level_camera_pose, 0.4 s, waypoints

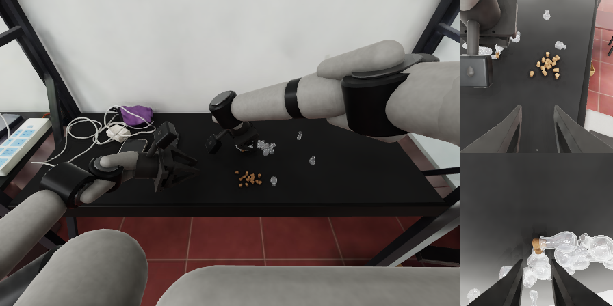R 64 480 501, 41 90 15, -34 -1 94, 26. L -87 417 358, 86 42 30, 33 -1 -94, 30. Base. Camera 499, 0 72 70, 100 0 0
R516620375541590515466499594026 L478604339586542530533499406030 B500500500

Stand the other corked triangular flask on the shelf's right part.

R516621375541590515466499594026
